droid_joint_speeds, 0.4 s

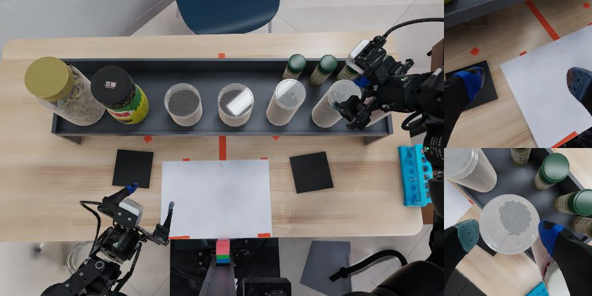R joints 61 59 -45 75 79 37 -77, 373 -251 275, 34 34 -88, 70 -71 0, 61. L joints 39 -65 28 115 -41 17 -16, 194 153 148, 77 -41 -49, -47 -88 0, 85. Camera 153 -7 848, 20 0 -98, -3 -100 -1

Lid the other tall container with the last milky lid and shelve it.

[0.03, 0.04, -0.22, -0.04, -0.05, 0.04, 0.25, 0.51, 0.06, -0.07, -0.05, 0.03, -0.06, 0.05, 0.00, 0.10]
